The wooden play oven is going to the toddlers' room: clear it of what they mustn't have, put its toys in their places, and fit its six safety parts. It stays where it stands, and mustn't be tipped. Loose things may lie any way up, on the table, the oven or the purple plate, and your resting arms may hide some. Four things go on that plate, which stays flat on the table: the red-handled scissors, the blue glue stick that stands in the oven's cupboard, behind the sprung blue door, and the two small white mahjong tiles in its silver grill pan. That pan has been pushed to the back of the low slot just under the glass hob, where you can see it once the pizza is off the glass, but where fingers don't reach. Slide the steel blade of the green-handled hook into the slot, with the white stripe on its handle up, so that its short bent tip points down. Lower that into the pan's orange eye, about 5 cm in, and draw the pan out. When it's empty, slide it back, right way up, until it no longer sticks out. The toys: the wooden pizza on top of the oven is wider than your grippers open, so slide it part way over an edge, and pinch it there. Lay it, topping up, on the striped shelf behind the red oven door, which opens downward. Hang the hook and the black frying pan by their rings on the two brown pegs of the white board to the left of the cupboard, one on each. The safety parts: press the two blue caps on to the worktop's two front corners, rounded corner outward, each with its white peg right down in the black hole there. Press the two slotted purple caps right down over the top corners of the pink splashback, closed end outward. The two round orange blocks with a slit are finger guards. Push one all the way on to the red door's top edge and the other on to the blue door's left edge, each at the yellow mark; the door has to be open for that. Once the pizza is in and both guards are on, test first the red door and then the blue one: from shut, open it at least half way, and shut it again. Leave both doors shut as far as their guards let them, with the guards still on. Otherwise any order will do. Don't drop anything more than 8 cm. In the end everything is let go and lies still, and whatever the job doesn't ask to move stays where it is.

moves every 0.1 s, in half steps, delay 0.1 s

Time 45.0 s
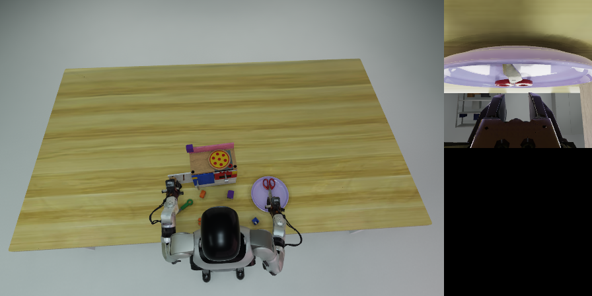C563 R561815344494549587400500493023e551774264 L440790356490551585401504486025e446775275

hold
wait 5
L503494488
L505486476
L512482453502504502500
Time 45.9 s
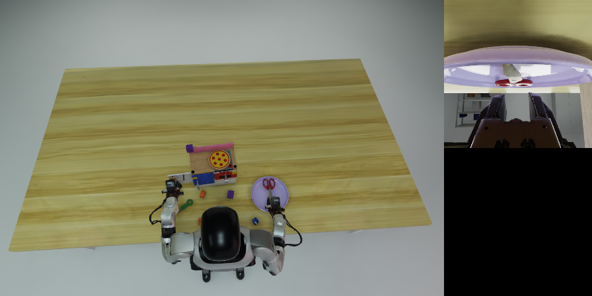C563 R561815344494549587400500493023e551774264 L441789354490551585401504486025e447775272

L519482437504508502500
L547524440510524504500
L570558457518538507500
L589590472514546507515
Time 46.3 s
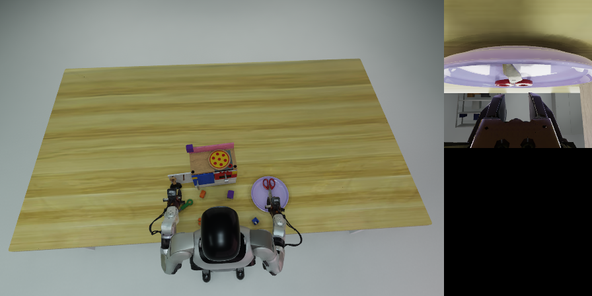C563 R561815344494549587400500493023e551774264 L446793343498550587400503496025e447773262

L599598481510548504515
L593594483502544504508
L583592480496540504500
L569574483494532502500
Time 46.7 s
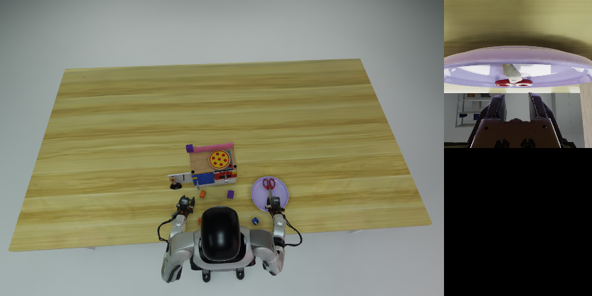C563 R561815344494549587400500493023e551774264 L461809341519547586402501522039e449772258

L559564483494528502500
L543546486496520500500
L531534487496514500500
L519520489498508500500
